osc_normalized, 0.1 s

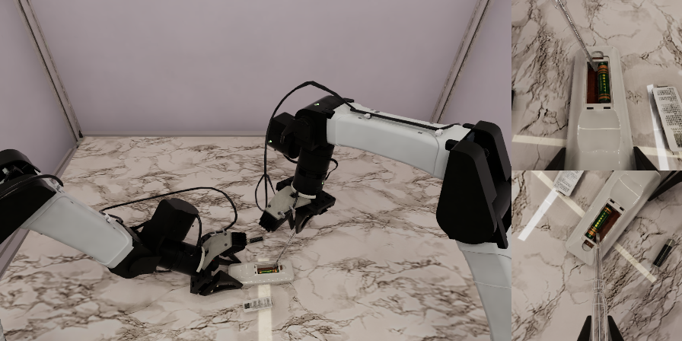R 281 -84 100, -16 13 -98, 74 67 -4, 13. L 226 42 14, 8 -82 -57, -100 -9 0, 51. Camera -167 13 628, 76 -2 -64, -1 -100 1

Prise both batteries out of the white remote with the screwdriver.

[0.000, 0.003, -0.019, 0.000, 0.000, 0.000, 1.00, 0.000, 0.000, 0.000, 0.000, 0.000, 0.000, 0.78]
